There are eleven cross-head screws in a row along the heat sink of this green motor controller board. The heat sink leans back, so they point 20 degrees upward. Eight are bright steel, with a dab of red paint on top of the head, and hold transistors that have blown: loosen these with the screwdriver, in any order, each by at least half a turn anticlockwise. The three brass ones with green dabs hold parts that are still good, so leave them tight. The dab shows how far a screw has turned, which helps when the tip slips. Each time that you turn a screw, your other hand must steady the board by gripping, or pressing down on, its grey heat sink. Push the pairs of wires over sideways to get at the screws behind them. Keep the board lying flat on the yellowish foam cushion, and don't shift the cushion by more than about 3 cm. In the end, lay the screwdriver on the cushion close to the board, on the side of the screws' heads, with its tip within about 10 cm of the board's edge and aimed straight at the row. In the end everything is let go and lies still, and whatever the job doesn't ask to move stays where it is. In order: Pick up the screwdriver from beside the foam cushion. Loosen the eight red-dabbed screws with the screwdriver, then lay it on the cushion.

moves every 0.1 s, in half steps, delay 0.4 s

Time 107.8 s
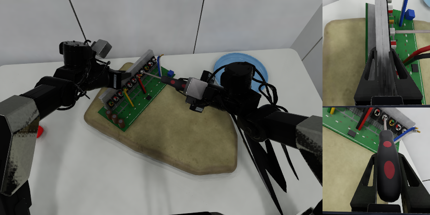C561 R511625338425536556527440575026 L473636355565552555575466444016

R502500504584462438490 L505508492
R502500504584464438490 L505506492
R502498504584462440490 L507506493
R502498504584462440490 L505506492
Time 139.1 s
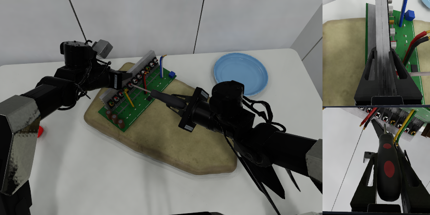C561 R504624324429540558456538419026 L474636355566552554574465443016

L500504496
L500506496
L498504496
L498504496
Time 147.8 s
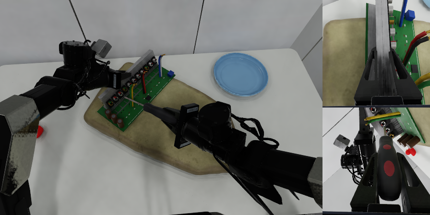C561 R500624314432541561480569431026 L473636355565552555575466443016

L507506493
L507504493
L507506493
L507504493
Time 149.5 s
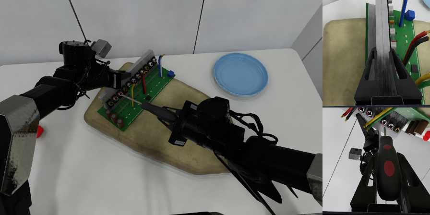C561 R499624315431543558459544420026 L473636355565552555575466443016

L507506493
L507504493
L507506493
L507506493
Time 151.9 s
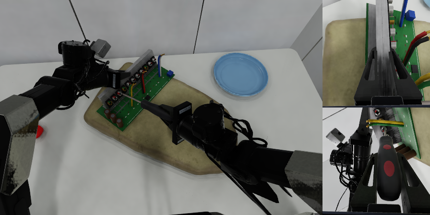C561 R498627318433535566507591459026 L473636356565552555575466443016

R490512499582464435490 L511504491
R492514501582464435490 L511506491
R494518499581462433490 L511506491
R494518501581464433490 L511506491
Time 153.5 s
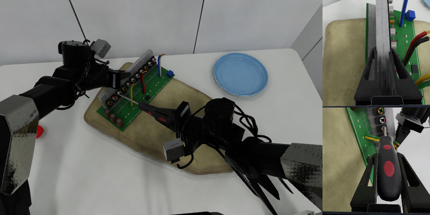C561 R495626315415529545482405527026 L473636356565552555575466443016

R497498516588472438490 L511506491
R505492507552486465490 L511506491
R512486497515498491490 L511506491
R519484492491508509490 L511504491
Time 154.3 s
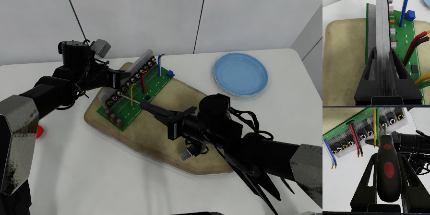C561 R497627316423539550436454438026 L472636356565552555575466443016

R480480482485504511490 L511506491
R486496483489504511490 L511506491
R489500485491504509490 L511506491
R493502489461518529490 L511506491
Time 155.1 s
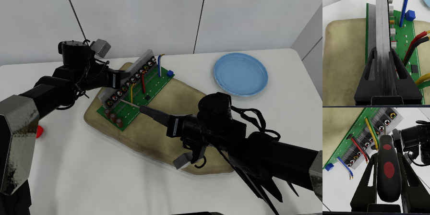C561 R496624311423544546440426470026 L473636356565552555575466443016

R502504498422536559490 L511506491
R500504498424536559490 L511506491
R500504500424536559490 L511506491
R500504498422536559490 L511506491
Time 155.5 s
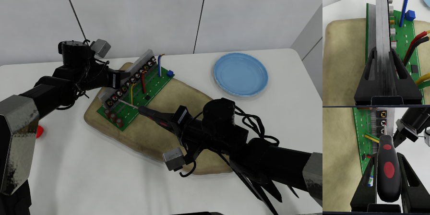C561 R495623310418534546478407530026 L473636356565552555575466443016

R498504496422536559490 L511506491
R496502496422536561490 L511506491
R496504496422536561490 L511506491
R496504496424536559490 L511506491
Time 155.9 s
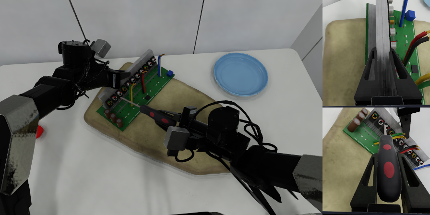C561 R496623311418525552530442575026 L473636356565552555575466443016

R496502496424536559490 L511506491
R494500495424536559490 L511506491
R494498495422536559490 L511506491
R494492495424536561490 L511506491
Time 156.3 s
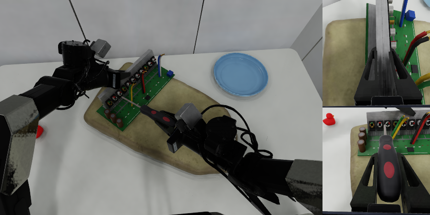C561 R497623312424521561564512576026 L473636356565552555575466443016

R496490496426536561490 L511506491
R496490498426536561490 L511506491
R496492498424536559490 L511506491
R496490498424536561490 L511506491
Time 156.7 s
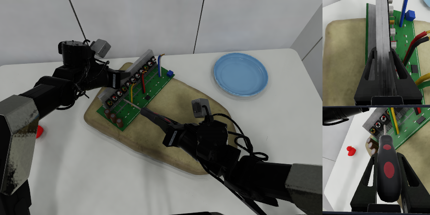C561 R497625311432528568560574530026 L473636356565552555575466443016

R496490498424536561490 L511506491
R496490500424536561490 L511504491
R496490500422536561490 L511506491
R496492504450524540490 L511506491
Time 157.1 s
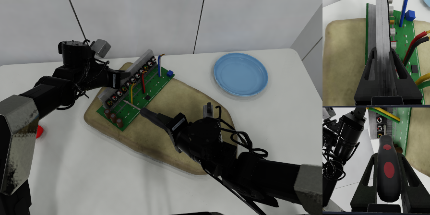C561 R497625311436537568520593468026 L473636356565552555575466443016

R493494509476512520490 L511506491
R491500507478510518490 L511506491
R491502507474512522490 L511506491
R493502505485508511490 L511506491
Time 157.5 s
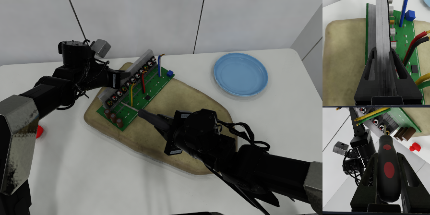C561 R496625310435546561472561426026 L473636356565552555575466443016

R498498504 L511506491
R498496500 L511506491
R498496500 L511506491
R498496500 L511506491
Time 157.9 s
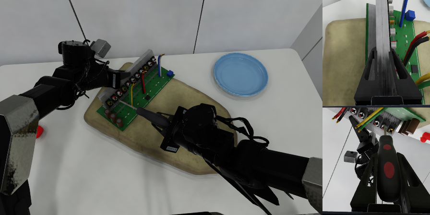C561 R495625311434547559459544420026 L473636356565552555575466443016

R498496500 L509506491
R498496500 L511506491
R498496500 L511506491
R498496500 L511506491
L511506491
L509506491
L511506491
L511506491
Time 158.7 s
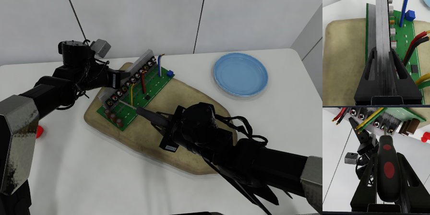C561 R495625311434547559458542419026 L473636356565552555575466443016

R496494500 L511506491
R490488499 L511506491
R486492505 L511506491
R485502509 L511506491
R483508510 L511506491
R481510512 L511506491
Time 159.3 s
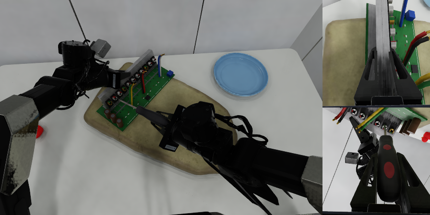C561 R494624312435547559458542420026 L473636356565552555575466443016

R487504509534482475490 L511506491
R489506509569462446490 L511506491
R489508507580458437490 L511506491
R489510505578458439490 L511506491
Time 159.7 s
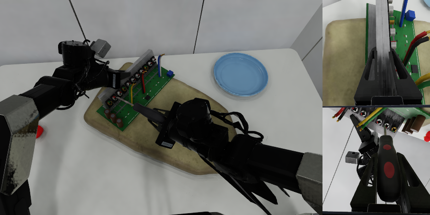C561 R493624313435547560457542420026 L473636356565552555575466443016

R490512503580456437490 L511504491
R490512503580456437490 L511504491
R492514503578456437490 L511506491
R492516503578456437490 L511504491
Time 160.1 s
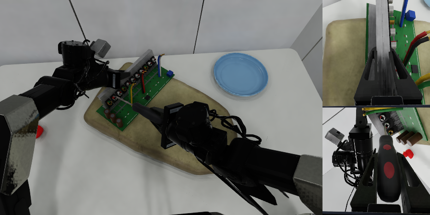C561 R492622313436542564500584445026 L472636356565552555575466443016

R493516505576458437490 L511506491
R495516506576458435490 L511506491
R495516508579458433490 L513506491
R497516508578460435490 L511506491
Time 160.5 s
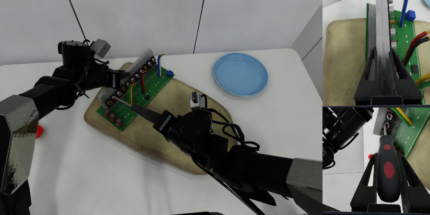C561 R491622313432533565550586509026 L472636356565552555575466443016

R499518510578460435490 L511506491
R499516510579460433490 L511504491
R501516512578462435490 L513506491
R501514514578464435490 L513506491
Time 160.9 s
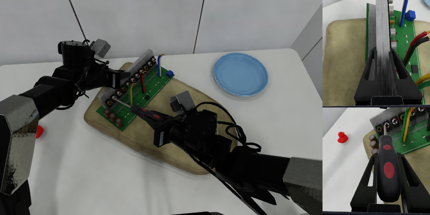C561 R490621312426529561567533567026 L472636356565552555575466443016

R502512516578464435490 L511506491
R502510518581464433490 L511504491
R502508518580466435490 L513504491
R502506520582466437490 L513504491
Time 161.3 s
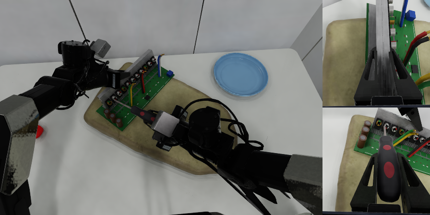C561 R490622311421530554539458582026 L472636356565552555575466443016

R502504520582466437490 L511506491
R500500520582464437490 L511506491
R500498520584464440490 L513506491
R498496520584462440490 L513506491
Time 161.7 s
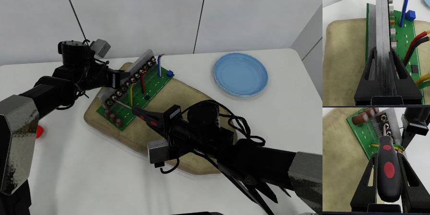C561 R490624310421537549486411544026 L472636356565552555575466443016

R496494518584462440490 L511506491
R493492515584462442490 L513506491
R499488506549478468490 L513504491
R509484495514494495490 L511504491
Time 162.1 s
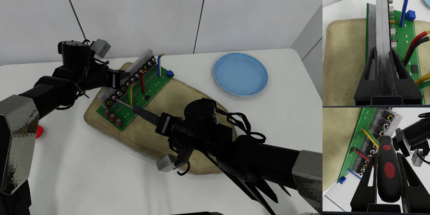C561 R491625311425544549441422478026 L472636356565552555575466443016

R515482489491506513490 L513506491
R522482484478512520490 L513506491
R528490483476510518490 L511506491
R530494483481504514490 L511506491
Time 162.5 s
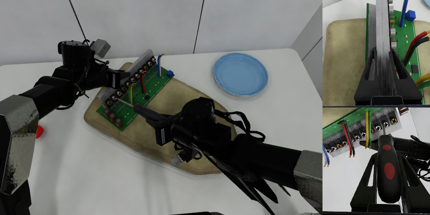C561 R492625312428545553431462438026 L472636356565552555575466443016

R534496485481504512490 L513506491
R534494485481504512490 L511506491
R534492503481506514490 L511504491
R534490519480508516490 L511506491
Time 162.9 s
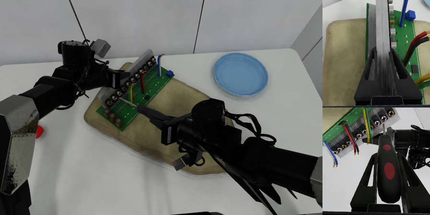C561 R495621309426543552433447448026 L472636356565552555575466443016

R535490531480510516490 L511506491
R535490533479510514490 L511506491
R531490531481510512490 L513506491
R525486528485510513490 L511506491
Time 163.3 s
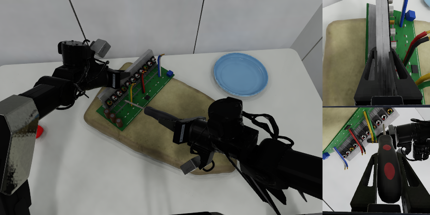C561 R501620308424542549437434459026 L472636356565552555575466443016

R520490522489506511490 L511506491
R513494513493504505490 L511506491
R511496511493504505490 L511506491
R509496509493502505490 L511506491
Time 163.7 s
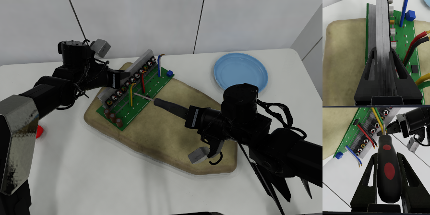C561 R507618314423542548442423473026 L472636356565552555575466443016

R511494511493502505490 L511506491
R511494511493504505490 L511506491
R511496513491504505490 L511506491
R509498509493502505490 L511506491
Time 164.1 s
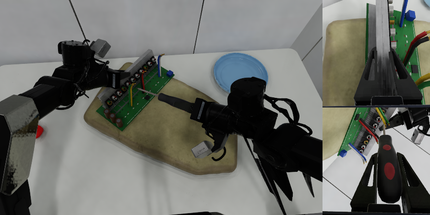C561 R509617317422541548444419479026 L472636356565552555575466443016

R505498507463518529490 L511506491
R502500502431532554490 L511506491
R500504500422536561490 L511506491
R502506498422536561490 L511506491
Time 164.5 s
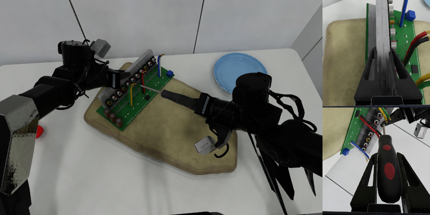C561 R511616319422541548447417484026 L472636356565552555575466443016

R502506498422536561490 L511506491
R502506496422536561490 L511506491
R500502496422536561490 L511506491
R500502496422536561490 L511506491
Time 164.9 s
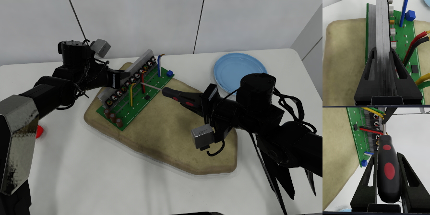C561 R511614320420534549483408535026 L472636356565552555575466443016

R500502496424536559490 L511504491
R500504496424536559490 L511506491
R499502494457520534490 L511506491
R497502494489504509490 L511506491
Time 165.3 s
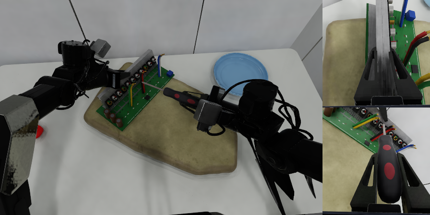C561 R512615321420527554535448578026 L472636356565552555575466443016

R498500496 L511506491
L511506491
L511506491
L511506491
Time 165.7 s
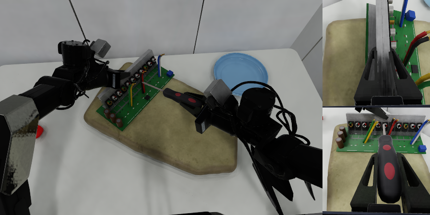C561 R512615321423525559560496580026 L472636356565552555575466443016

L511506491
L511506491
L511506491
L511506491
L511506491
L511506491
L511506491
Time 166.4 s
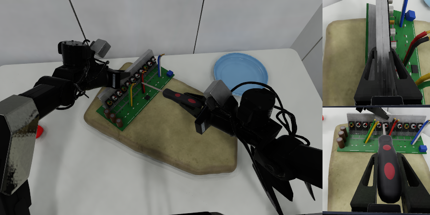C561 R512615320423525559560496580026 L472636356565552555575466443016

R528510505496500498490 L511502491496502500523
R558520507493502493490 L511500491496502500523
R579526513489506491490 L511490495500502498518
R553514511492506495490 L514484497502504496500
R543528510494504495490 L514478499504504496500
R546546506494502495490 L514474499504504496500
R540544506492504495490 L514474499504504496500
R522548504 L505454507507504495500
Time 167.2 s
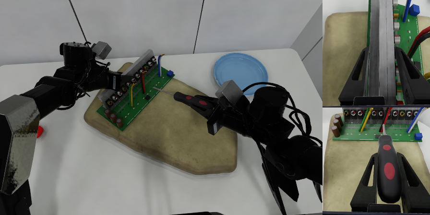C561 R521618321425530558561498579026 L472638355564555554576466445037

R506556503 L497432514507504495500
R506560497498500500506 L479410512510502497506
R509556495 L463390511516500496506
R506532497 L467400511519498494500
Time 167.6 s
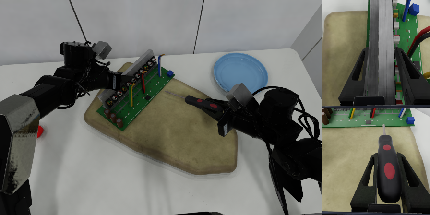C561 R528624322426533559562499578026 L472638354564556553576465446037

R506532497 L464396501519498494507
R508538497 L459394486516498496507
R509540495494500497500 L457394486518498496500
R511548493494500495500 L472408497523498494500
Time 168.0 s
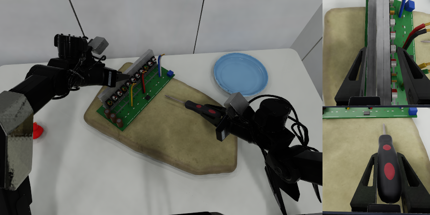C561 R528632321426532559562499578026 L470635353565560547575462446042

R511548493 L489430505520498496500
R511554493494500497500 L497444508518500496500
R511554493494500497500 L497446508516500496500
R509540495494500497500 L497448508516500496500
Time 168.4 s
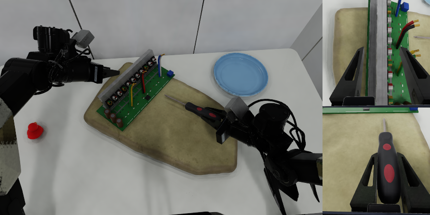C561 R529636321426531560562498578026 L463626350565559548575462446049

R506526497494500497500 L499448508516500496500
R506514499494500497528 L499448508518500496500
R504514498494500497529 L499448508518500498500
R502510500498500498519 L497448508516500498500
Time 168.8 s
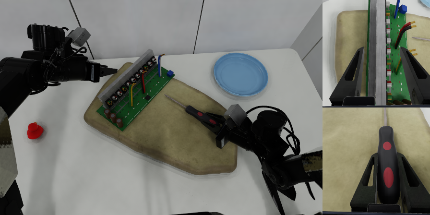C561 R530642320426531559562498578026 L462624350565559549575462446049

R502506500 L497448510516500496500
R502508498 L497446510518498496500
R502508498 L499448510518498496500
R502508498 L499448508516500496500
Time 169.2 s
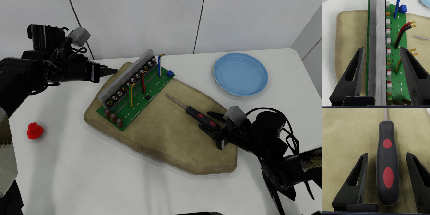C561 R531644320426533559562499578053 L462624350565559549575462446049

R502484500 L497448508516500496500
R502460500 L497448508516500496500
R506432499 L497448508516498496500
R511432495 L497448508516498496500
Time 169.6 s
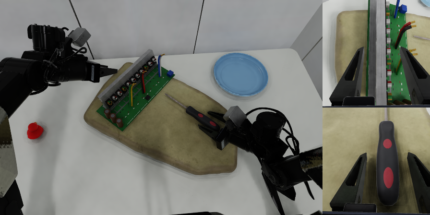C561 R531644320426533559562499578054 L462624350565558549575462446049

R513446495 L499448508516500498500
R513458495 L499448508516500496500
R511468495 L499448510516500496500
R511474495 L497448510516498496500
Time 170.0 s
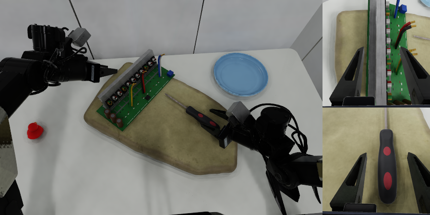C561 R532637319427535558562500578054 L462624350565558549575462446049

R509480495 L497448510516498496500
R508484497 L497448508516500496500
R506486497 L499448508516500496500
R506486499 L497448508518500498500
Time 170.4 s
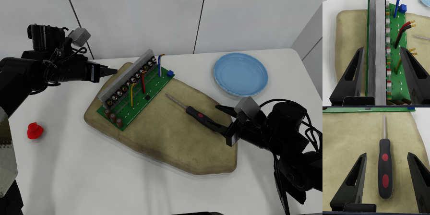C561 R534630317427534559562499578054 L462624350565559548575462446049

R506486497 L497446508518498496500
R506488499 L499446508516498496500
R504494500 L499448508516500496500
L497448510516500496500
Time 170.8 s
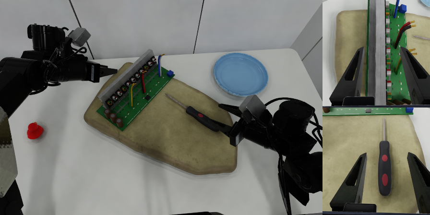C561 R535626316427534559562499578054 L462624350565559548575462446049

L497448510516500496500
L497448508516498496500
L497446508516498496500
L499446508516500498500
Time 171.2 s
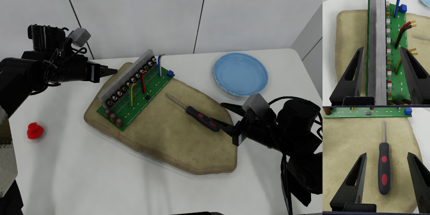C561 R536624316427534559562499578054 L462624350565558549575462446049

L499448510516500496500
L497448510518498496500
L497450510516498496500
L499450508516500496500
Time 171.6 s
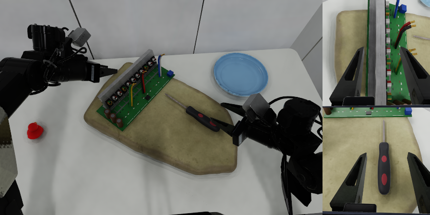C561 R536624316426534559562499578054 L462624350565559548575462446049

L499448508516500496500
L497448508516500498500
L497448508516498498500
L497446510518498496500
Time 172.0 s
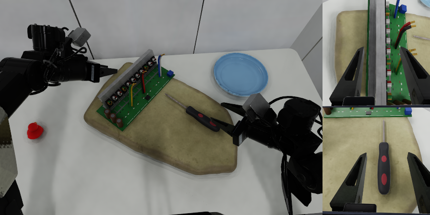C561 R536624316426534559562499578054 L462624350565558549575462446049

L500500500500500500500
L500500500
L499484506
L501462512514500497500
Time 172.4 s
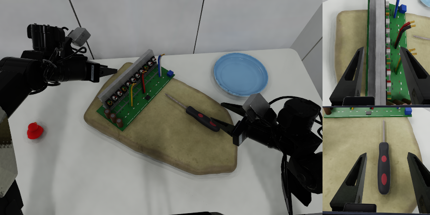C561 R536624316426534559562499578054 L462624350565559549575462446049

L501454510516500496500
L501450510518500496500
L499450510518500496500
L499450510516500498500
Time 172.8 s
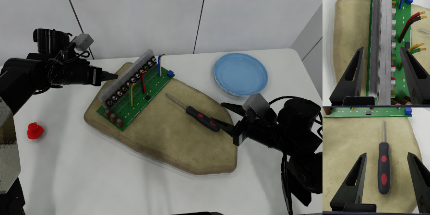C561 R536624316426534559562499578054 L462629349564563544576459449049

L499450510516500498500
L501450512516500496500
L501448512518498496500
L501448512518498496500
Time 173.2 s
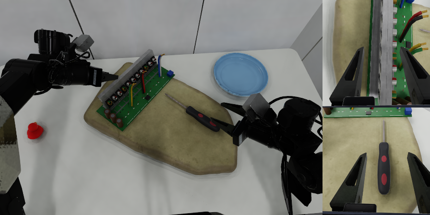C561 R536624316426534559562499578054 L462630348564563544576459449049

L501448510518500496500
L501448510516500496500
L499448510516500496500
L481428488516500496500
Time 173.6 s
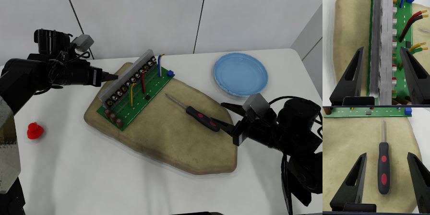C561 R536624316426534559562499578054 L462630348564563544576460449049

L465408467516498496500
L452388453520498496500
L448382451522498496500
L449388449518498498500
L449392449518498498500
